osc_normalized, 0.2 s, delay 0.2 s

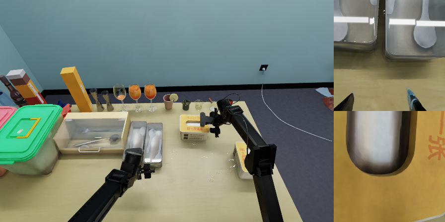R 585 -187 64, 39 32 -87, 92 -13 36, 48. L 318 205 88, 56 -11 -82, -4 -99 10, 54. Camera -65 76 859, 71 -1 -71, -4 -100 -2

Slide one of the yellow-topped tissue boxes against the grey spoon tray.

[-0.001, 0.002, -0.002, 0.003, 0.001, 0.003, -0.13, 0.000, 0.000, 0.000, 0.000, 0.000, 0.000, -0.21]
